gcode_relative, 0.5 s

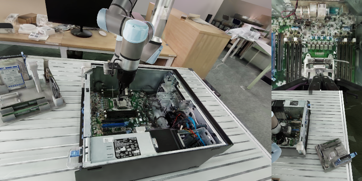R 337 -74 67, 0 0 -100, -100 1 0, 0. Camera 769 -226 506, -69 34 -63, 25 94 23

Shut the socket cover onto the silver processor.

G91 G1 X-0.1 Y-1.0 Z-4.1
